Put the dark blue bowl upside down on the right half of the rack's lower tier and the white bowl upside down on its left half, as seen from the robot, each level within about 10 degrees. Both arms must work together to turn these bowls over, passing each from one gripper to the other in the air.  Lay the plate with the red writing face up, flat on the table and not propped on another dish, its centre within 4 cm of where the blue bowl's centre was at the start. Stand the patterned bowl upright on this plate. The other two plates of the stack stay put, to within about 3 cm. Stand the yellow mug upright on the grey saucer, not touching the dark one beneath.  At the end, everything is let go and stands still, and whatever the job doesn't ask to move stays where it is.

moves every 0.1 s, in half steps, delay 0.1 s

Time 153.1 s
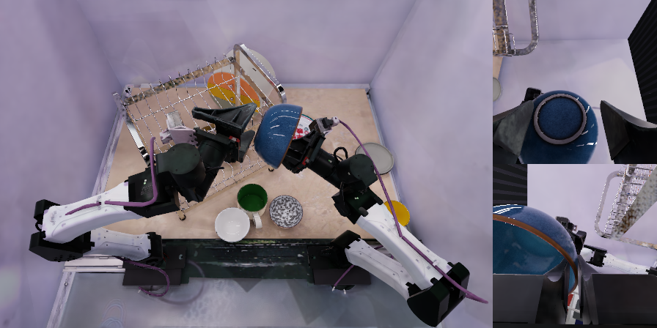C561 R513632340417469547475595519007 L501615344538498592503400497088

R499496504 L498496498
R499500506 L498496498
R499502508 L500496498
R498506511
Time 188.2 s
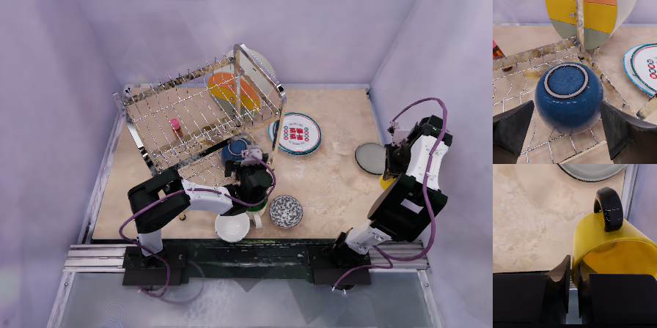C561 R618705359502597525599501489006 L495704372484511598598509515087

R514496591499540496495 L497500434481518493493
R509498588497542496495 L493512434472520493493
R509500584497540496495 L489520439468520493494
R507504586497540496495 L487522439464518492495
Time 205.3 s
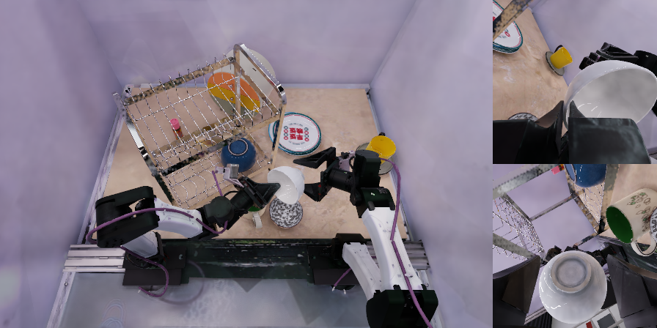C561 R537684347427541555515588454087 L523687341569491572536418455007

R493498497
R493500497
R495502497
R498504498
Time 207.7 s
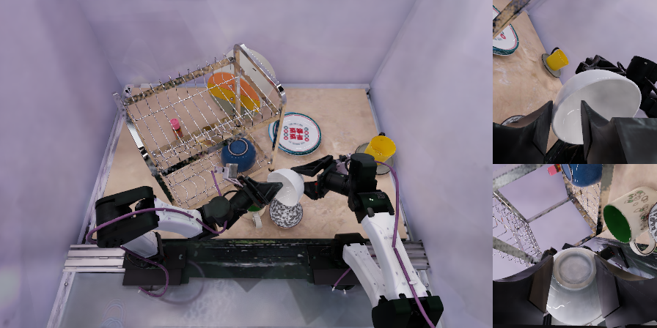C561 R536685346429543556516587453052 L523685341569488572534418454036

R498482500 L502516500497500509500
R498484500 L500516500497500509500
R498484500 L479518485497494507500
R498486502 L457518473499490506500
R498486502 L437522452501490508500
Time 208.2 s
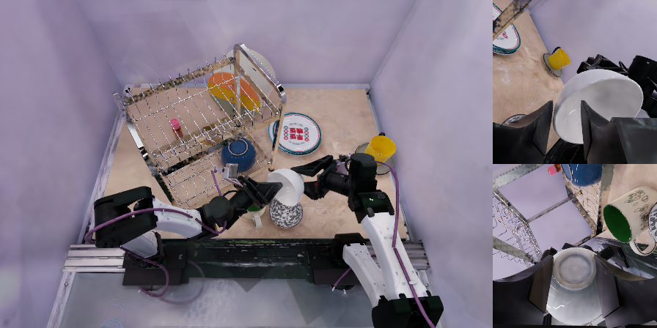C561 R536685346429543555516587453052 L521685340568489573535417455036

R498488502 L424534438504492513500
R500488502 L429536441507494517500
R500488502 L444506449513496514500
R501490504 L458478457518498509500
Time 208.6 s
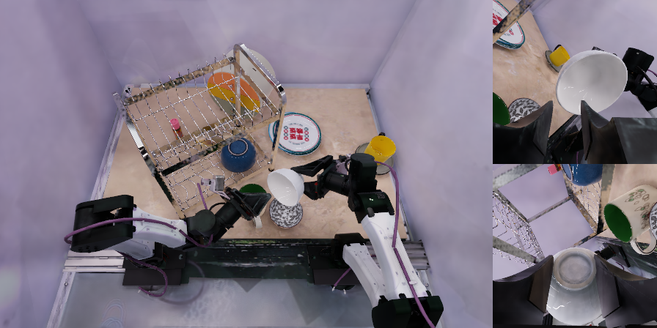C561 R535685345429543555515587452052 L512685330568488573536419454036

R501490504 L468458457521500506500
R501492504 L475456462524502508500
R500494502 L482460467524500512500
L489458471524500512500
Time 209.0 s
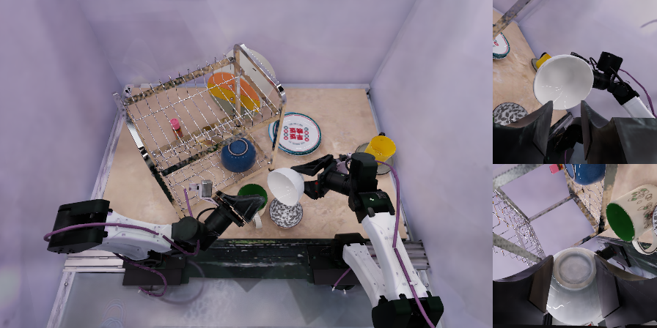C561 R535684346428542556515587453052 L507672324567476570529421446036

L497478480519500513500
R498498511509502494490 L500464480520500511500
R494496521518502489490 L500452478520500509500
R493494530526504483490 L501434469523502506500
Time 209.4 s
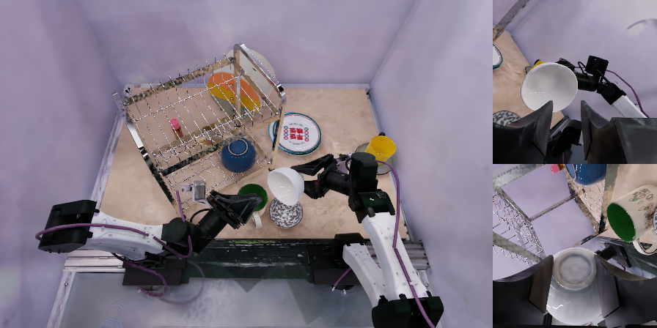C561 R535683346429541557515588455052 L506664321567471568528425440036

R494498525524504484490 L502450477519500505500
R490496526525504481490 L500452478519500507500
R484498527529502479490 L502456477520500509500
R476500526532498476490 L497436470523502506500
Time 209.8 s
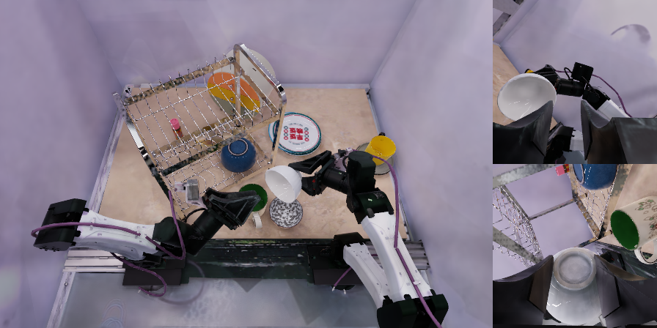C561 R533682348430539559520591464052 L504653318566463565525429434036

R486500525527500479490 L500448476519502505500
R487498529529502479490 L500452476519502507500
R483496529531504478490 L505456471522502510500
R472494527536500475490 L504440465526504508500
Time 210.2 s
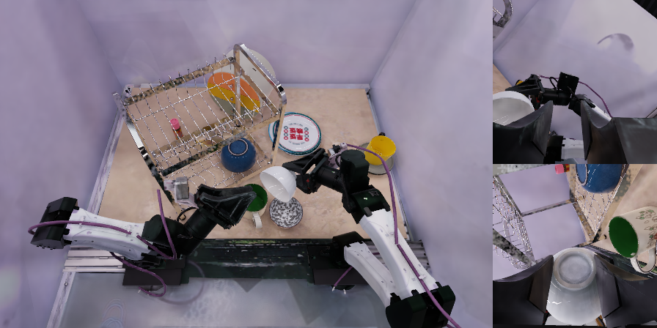C561 R529682349430538561528592474052 L501642315564456563522432430036

R480494526531502480490 L505452469522504508500
R481492530535504480490 L503450469521504506500
R477490532539504479490 L506450464521506506500
R470490528539502479490 L510452464521506506500
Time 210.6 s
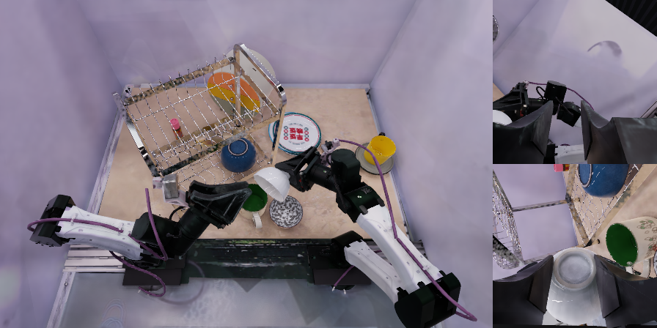C561 R524683350431538562537592485052 L498631313562450560519435426036

R462486529545500476490 L506450464521508502500
R459484534548502473490 L506456466519508503500
R449482533554500470490 L511474470517508505500
R445478534560500471490 L518490473514506510500
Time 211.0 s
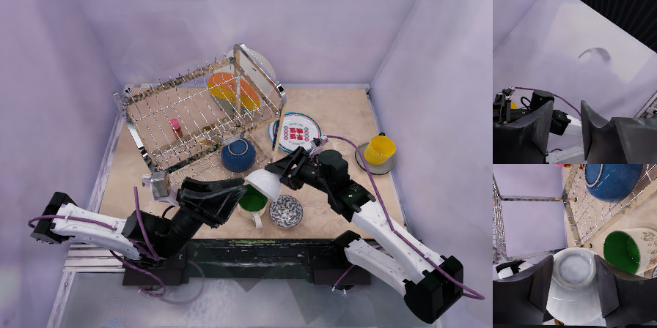C561 R516684350430536562547588501052 L495621311560444558514436424036

R445476534562502473490 L524506475514506512500
R447472534564504473490 L528512477513506514500
R445468532565506475490 L527512479513504514500
R442464530565506475490 L527512479512504512500
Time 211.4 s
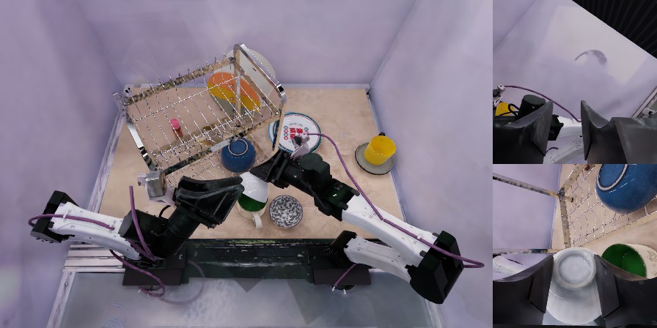C561 R505685350430532563558578524052 L495621310560444557514437423036

R442462528565508476490 L523510482510504510500
R444464528565508476490 L516508487507504507500
R443464524565508478490 L511506492505502505500
R445464520565510478490 L504502497
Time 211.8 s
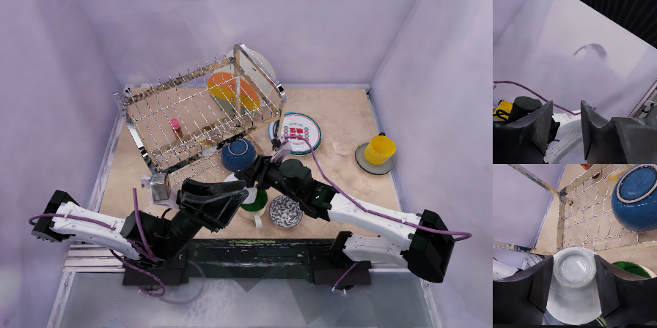C561 R494685350429526565564562545052 L498622308564445553516442420036

R444462516566510480490
R443460512564510483490 L496496503
R446460507564512483490 L496496503
R450462503564514485490 L494496503
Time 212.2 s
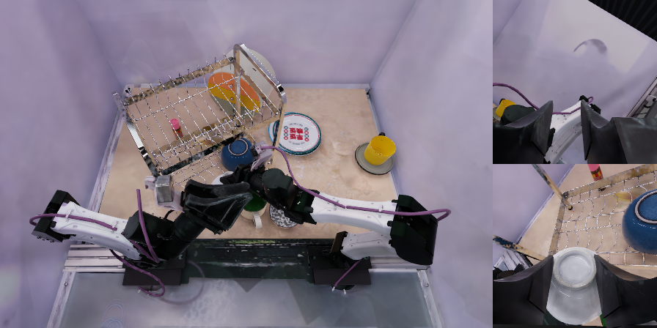C561 R483686348428518567568540562052 L499623307565445552516443420036

R451466496565514487490 L494496503
R455470496561514487490 L496498503
R474468504548514494490 L496498503
R481468507540514497490 L496498503
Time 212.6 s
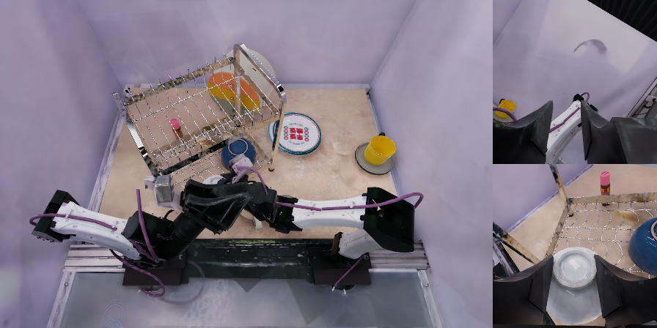C561 R473688344427509568568517571052 L499622307565445552516443420036

R485468509535514502490 L496498503
R481476505533512502490 L496498503
R486484500527510501490
R495490505520510500490
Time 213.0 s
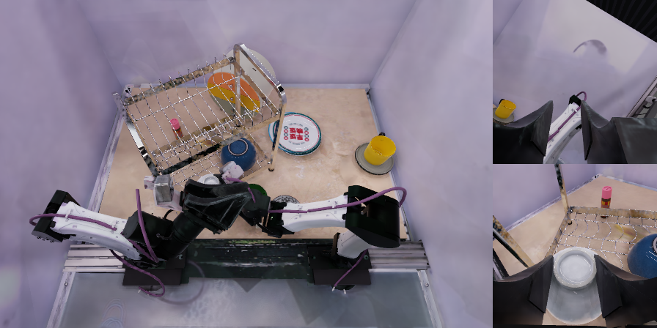C561 R468688343427502568568507573052 L499622307565445552516443420036

R502486510514512502490
R502488510513512502490
R502496510510512500490
R499500508510512498490
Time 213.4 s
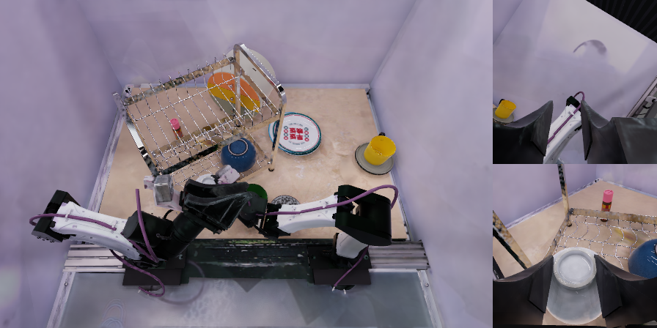C561 R467689344427500568568504573052 L499622307565445552516443420036

R499502508510510498490
R501496506510510500490
R505490505509510503490
R509486505507510503490
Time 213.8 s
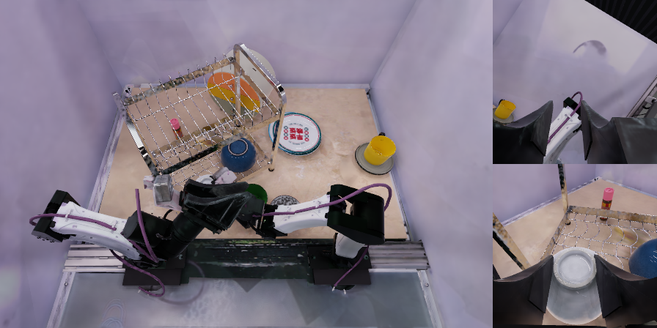C561 R466691344427500568568501573052 L498622307565444552516443420036

R509484505507510503490
R509484505507510503490
R509486505507510503490
R509486505506510501490
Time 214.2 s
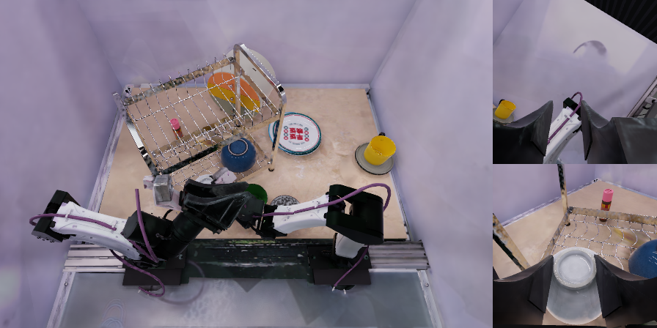C561 R466690344428499569569501572052 L498622307564444553516442420036

R507492505504508501490
R507498505
R503500504
hold
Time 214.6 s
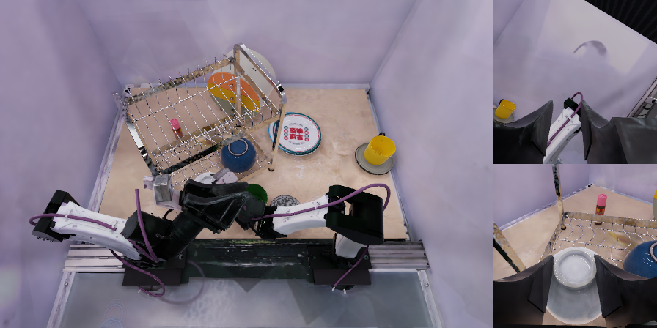C561 R467689345431496572572500569052 L498622308564445553516442420036

R500504498
R498504498
R498506498
R498506498
R498504498
R500504498
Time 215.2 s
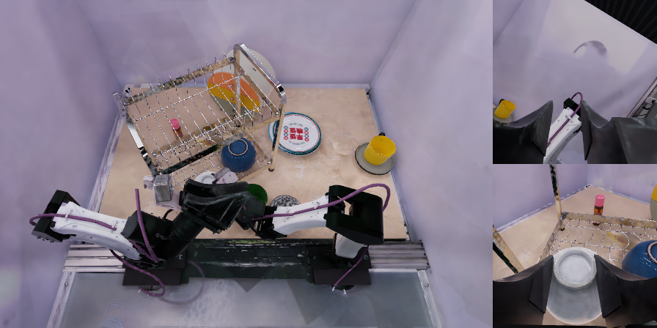C561 R467689345431496572573500569052 L498622308564445553516442420036

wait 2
R490502514503498504490
R483504529505498507490
R475502543510498512490
R477492553515498518490
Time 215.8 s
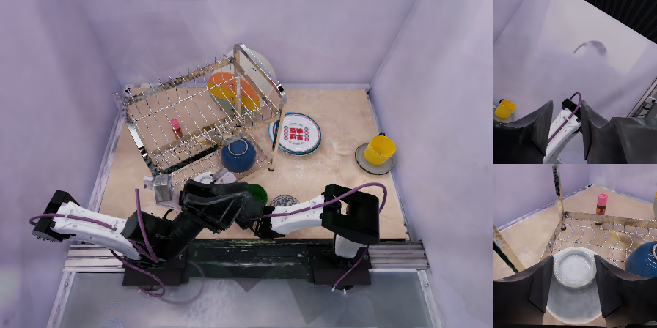C561 R465692347430496571571500570052 L498622308564445553516442420036

R475486555515500518490
R472480552513498518490
R470484550511498516490
R472492548506498513490
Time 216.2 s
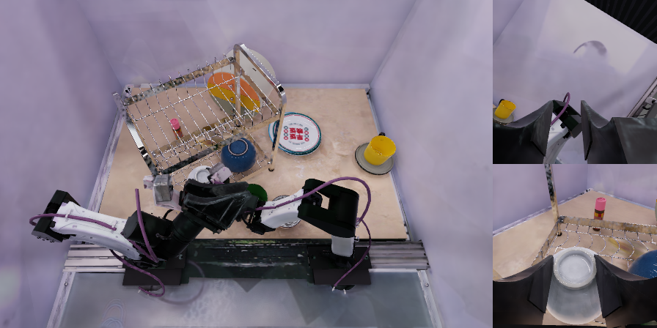C561 R460694355431490571572500570052 L498622308564445553516442420036

R477508541501498504490
R481520532493498497490
R484528523490498492490
R485534521486498488490
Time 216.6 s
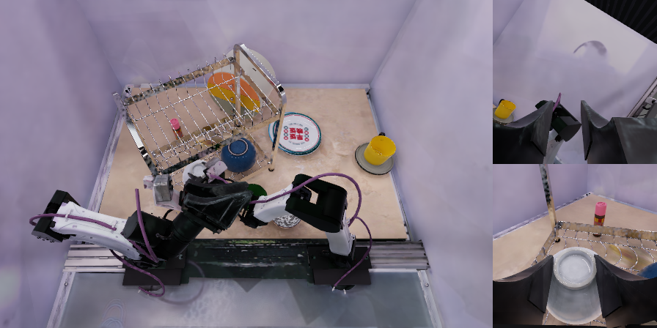C561 R457696360430490571571500570052 L498622308564445553516442420036

R491538516486498488490
R495542515486500488490
R498540514488500490490
R498536513488502490490
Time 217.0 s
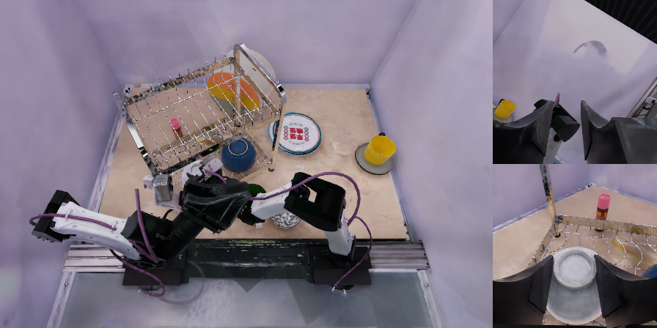C561 R455701361429497571571500571052 L498622308564445553516442420036

R498530513488502492490
R500522512491502493490
R500518514491502495490
R500522514491502495490
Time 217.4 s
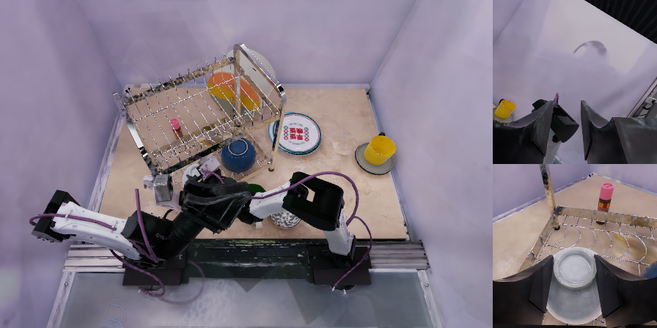C561 R454704362429502571571500571052 L498622308564445553516442420036

R502522514491502495490
R502518512493502497490
R504512510493502497490
R504506510
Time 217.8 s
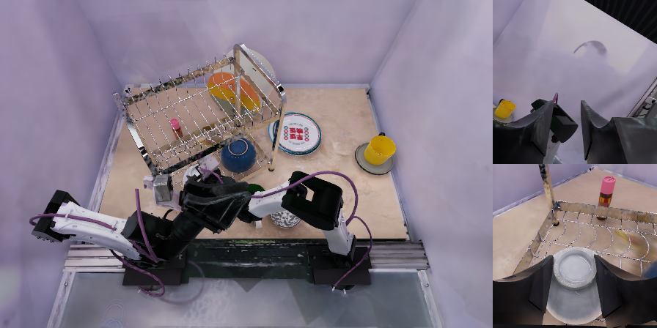C561 R454706362429505570570500571052 L498622308564445553516442420036

R504504510
R504502510498502500533
R506502509498502500533
R503500508498502500532
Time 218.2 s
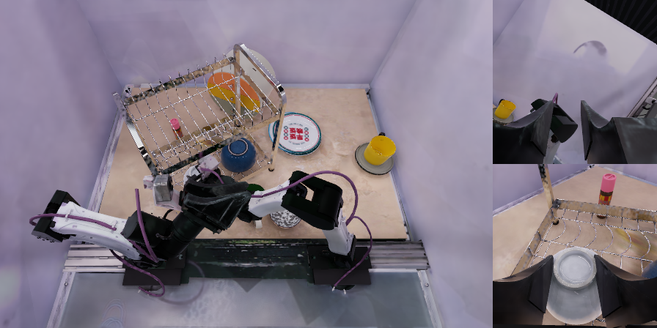C561 R454705363430505571571501571080 L498622308564445553516442420036

R504508501
R506514497
R505512495
R506514497
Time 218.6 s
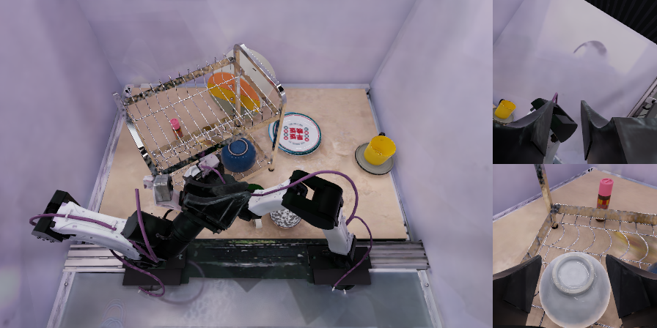C561 R454705364430505571571502570084 L498622308564445553516442420036

R506514497
R506512497
R506512497
R506512497
R504510497
R504510497
R504506497
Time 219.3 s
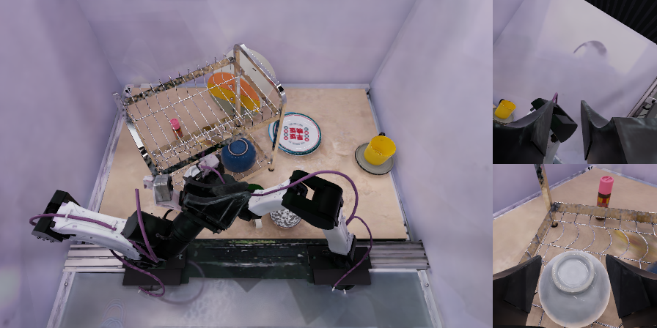C561 R454706364430506571571501570084 L498622308564445553516442420036

R504506497
hold
hold
R500496500
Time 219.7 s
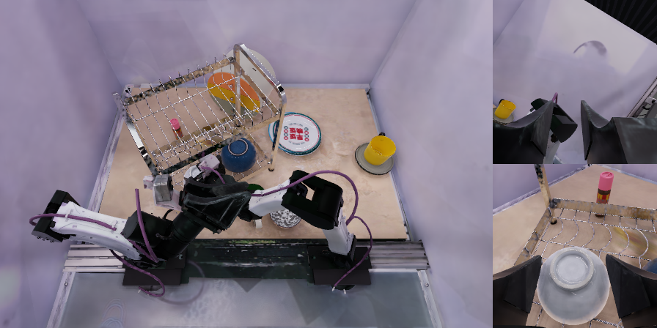C561 R455707364430507571571501570084 L498622308564445553516442420036

R498496500
R500496500
R500496500
R500496500
R500496500
R500496500
R500496500
R509488492
R518480485502502502500
R526476477
R530470472503502506500
R529472467503502506500
